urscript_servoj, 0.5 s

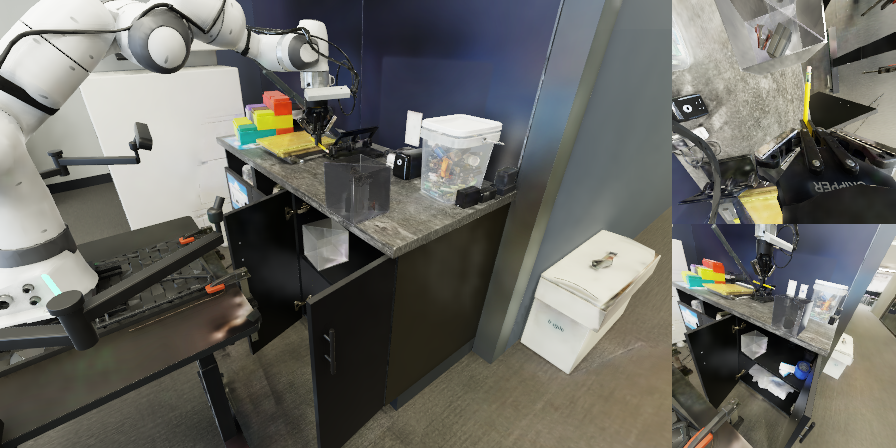R joints 5 49 14 -60 -13 108 -61, 749 180 188, 0 -1 -100, -98 17 0, 7. Camera 204 -797 497, 46 74 -49, 84 -54 -2
servoj([0.0927, 0.8636, 0.2513, -1.0438, -0.2187, 1.8931, -1.0631])
rq_move(234)

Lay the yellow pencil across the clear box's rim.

servoj([-0.0895, 0.8236, 0.2595, -1.0475, -0.2110, 1.8560, -1.4063])
rq_move(255)
